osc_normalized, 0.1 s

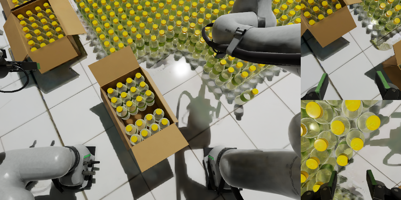R 519 -351 224, 1 -1 -100, -96 28 -1, 60. L 349 446 403, 48 1 -88, 1 -100 0, 91. Camera 59 -45 929, 28 4 -96, 1 -100 -4

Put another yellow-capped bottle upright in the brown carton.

[0.007, -0.011, -0.010, 0.000, 0.001, -0.008, -0.32, 0.000, 0.000, 0.000, 0.000, 0.000, 0.000, -1.00]
